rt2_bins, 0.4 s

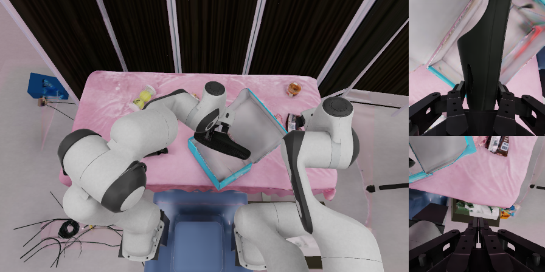R 242 -388 361, 6 -16 -98, 28 -94 17, 1. L 378 -24 204, 1 2 -100, -97 25 0, 43. Camera -147 -28 1199, 46 3 -89, 7 -100 1

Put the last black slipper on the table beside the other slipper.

0 128 128 128 128 128 128 253 151 215 129 128 128 142 248
